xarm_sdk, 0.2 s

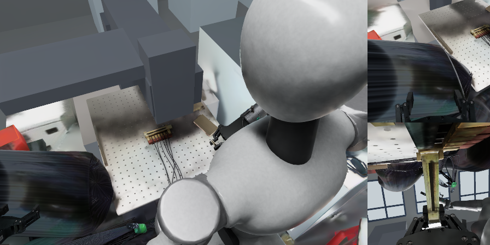R 252 -50 107, -6 95 -29, -100 -6 0, 18. L 257 529 228, 72 -41 -56, -49 -87 0, 70. Camera -132 297 816, 56 -32 -76, -49 -87 0
right.set_servo_cartesian([252.0, -50.0, 106.8, 179.3, 72.9, -87.3])
right.set_gripper_position(216)
left.set_servo_cartesian([257.3, 529.4, 228.2, -179.7, -56.1, -29.9])
left.set_gripper_position(850)

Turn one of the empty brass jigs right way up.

right.set_servo_cartesian([253.5, -52.9, 107.9, 179.9, 72.9, -86.8])
right.set_gripper_position(187)
